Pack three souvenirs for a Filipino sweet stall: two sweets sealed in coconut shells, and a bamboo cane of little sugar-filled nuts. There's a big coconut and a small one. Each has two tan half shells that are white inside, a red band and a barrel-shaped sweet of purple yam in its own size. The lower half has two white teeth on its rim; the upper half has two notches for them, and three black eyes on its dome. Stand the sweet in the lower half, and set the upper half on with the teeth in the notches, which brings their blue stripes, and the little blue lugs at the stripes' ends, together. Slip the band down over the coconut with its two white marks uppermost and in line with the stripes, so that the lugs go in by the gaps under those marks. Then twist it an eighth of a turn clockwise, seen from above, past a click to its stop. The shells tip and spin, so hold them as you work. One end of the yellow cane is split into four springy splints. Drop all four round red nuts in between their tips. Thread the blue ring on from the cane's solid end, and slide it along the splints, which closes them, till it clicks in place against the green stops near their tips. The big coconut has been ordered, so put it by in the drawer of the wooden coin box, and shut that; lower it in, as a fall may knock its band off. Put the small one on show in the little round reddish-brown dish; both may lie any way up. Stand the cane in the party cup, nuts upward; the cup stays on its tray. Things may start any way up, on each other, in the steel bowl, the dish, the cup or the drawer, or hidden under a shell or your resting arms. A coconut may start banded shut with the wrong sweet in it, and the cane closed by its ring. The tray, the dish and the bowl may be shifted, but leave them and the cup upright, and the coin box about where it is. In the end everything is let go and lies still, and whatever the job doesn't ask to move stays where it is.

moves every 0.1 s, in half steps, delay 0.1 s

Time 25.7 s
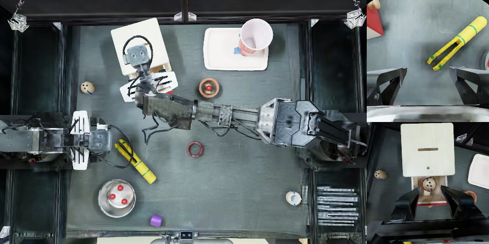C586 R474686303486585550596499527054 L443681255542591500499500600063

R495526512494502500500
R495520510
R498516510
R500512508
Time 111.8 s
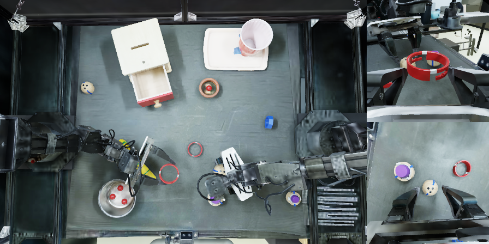C586 R528706228463592487465499594062 L489687228589514457543500590056

R507524499
R508526500
R510526499
R507522499
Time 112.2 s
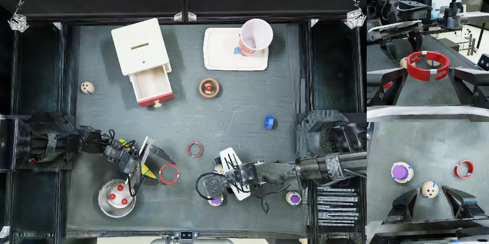C586 R528709228463592487465500594062 L489687228589514457543500590056

R510518499
R510512499
R511508501
R513508499
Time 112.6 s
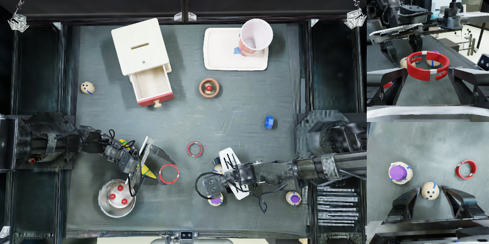C586 R527710228463592487465500594062 L489686228589514457543500590056

R513508499
R511506501
R510506499
R507504499
hold
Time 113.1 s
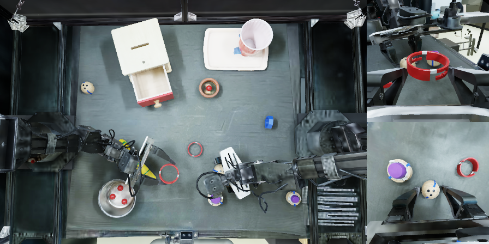C586 R529711229464592487465500594062 L489687228589514457543500590056

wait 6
R497496500
hold
hold
hold
R499498501500500500460
R499498501500500500460
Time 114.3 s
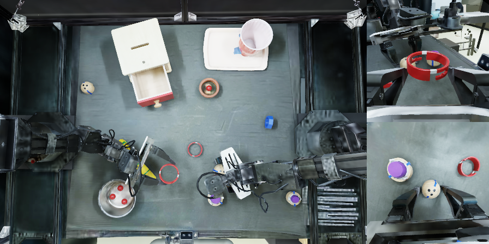C586 R529711228464593487465500594048 L489687228589514457543500590056

R499498501500498500460
R497498500500498500460
R497498500500500500460
R497498500499502501460
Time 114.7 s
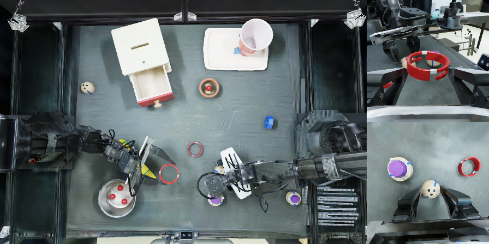C586 R530711228465593487464500593048 L489687228589514457543500590056

R496498501
R496498501
hold
hold
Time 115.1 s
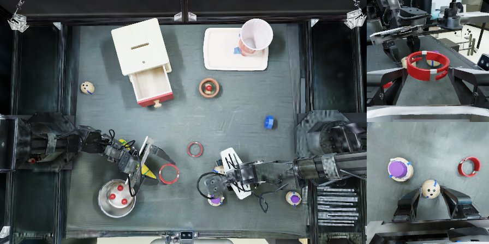C586 R529711228465592486464500593048 L489686228589514457543500590056

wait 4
R500474500
R500448500
R501434499
R502432496
R507436478500514500490
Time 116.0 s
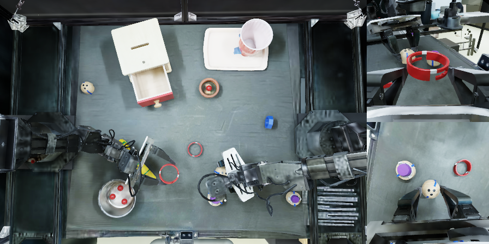C586 R530701228464592486465500594048 L489686228589514457543500590056

R514444458499526499490
R520454442501528499490
R522460435501528499490
R512474457503516500490
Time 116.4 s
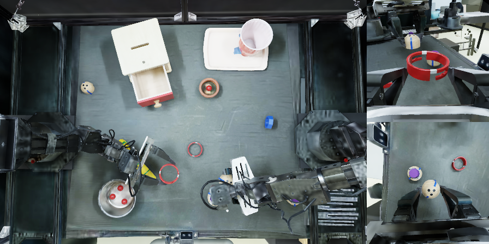C586 R533693220463593493486502599048 L489686228589514457543500590056

R511490461503516500490
R509500462503522500490
R514506455503520500490
R514512461504514499490
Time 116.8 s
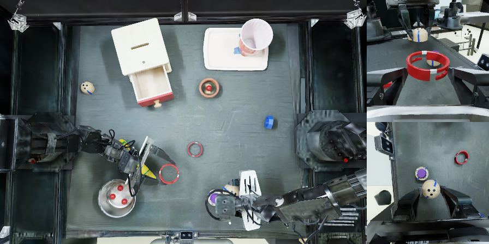C586 R535691214461592498499502600048 L489686228589514457543500590056

R509514471504512499490
R506514476503508497490
R504514480501508499490
R505514482501508499490
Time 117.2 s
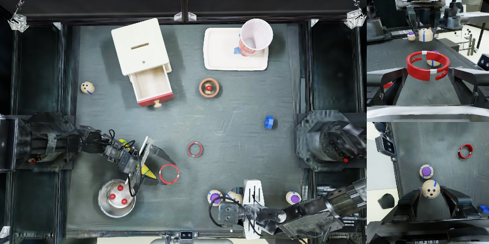C586 R536692210462592501507501600048 L489686228589514457543500590056

R505512482503506500490
R505512482504506499490
R505512485
R502510490
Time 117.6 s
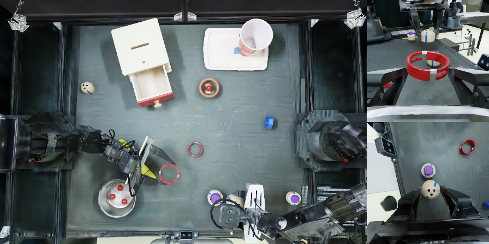C586 R537694207462592504512501599048 L489686228589514457543500590056

R500508492
R500504494
R500504497
R502506496
R499504496
R500504494
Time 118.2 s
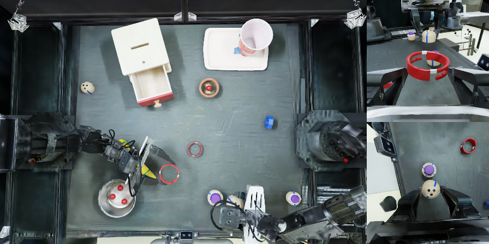C586 R537694207462592504512500599048 L489686228589514457543500590056

R500502497
hold
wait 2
R473502506
R447506510
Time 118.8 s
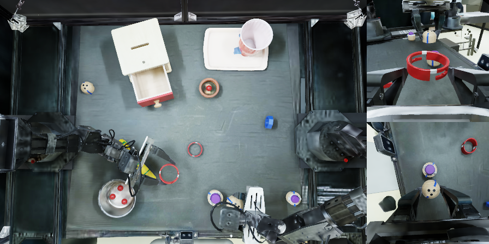C586 R536695206462592505511499599048 L489686228589514457543500590056

R453504513
R454504514
R453502510
R454502509
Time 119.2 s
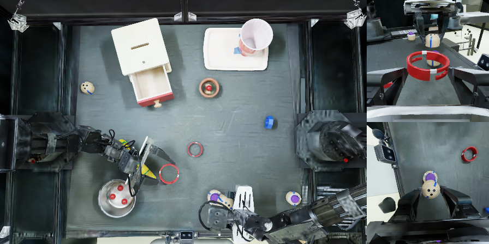C586 R528696207463593505511499599048 L489686228589514457543500590056

R464500511
R478500509
R490504507
R493512504
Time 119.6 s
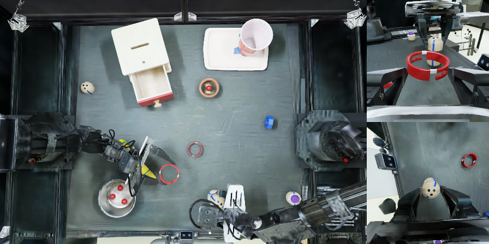C586 R524696208463593505511499599048 L489686228589514457543500590056

R494516505
R495518507
R497518508
R499520511
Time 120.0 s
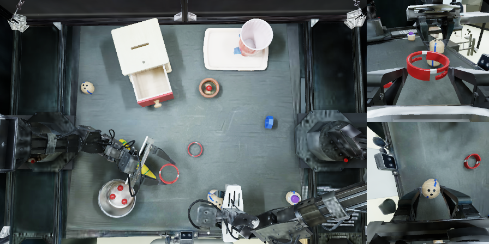C586 R523698207462592504510500599048 L489686228589514457543500590056

R501520513
R504520513
R504516513
R504510513
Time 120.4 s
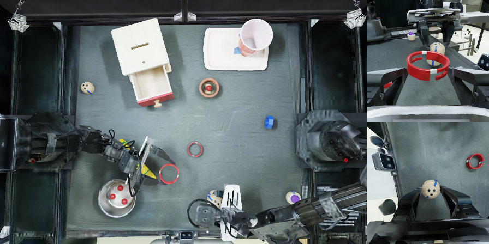C586 R523701207462592504510500599048 L489686228589514457543500590056

R504506513
R506508513
R505506512
R502504509
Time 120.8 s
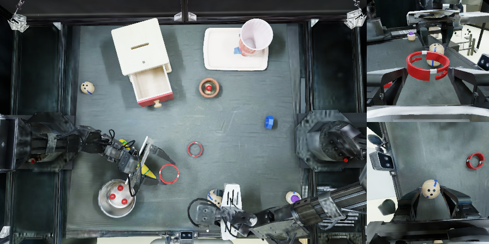C586 R523701207462592504511500599048 L489686228589514457543500590056

R501500504
hold
hold
hold
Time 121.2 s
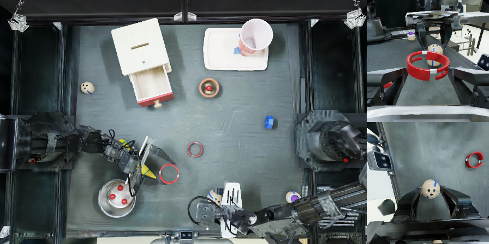C586 R523702208463593505511500599048 L489686228589514457543500590056

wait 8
R500498500499500501516
R499498501499500501516
R500500500500500500514
hold
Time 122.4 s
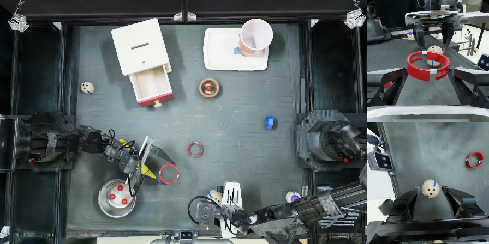C586 R523702208462592504511500599062 L489686228589514457543500590056

hold
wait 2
R503486500
R504472499
R507452496500504500500
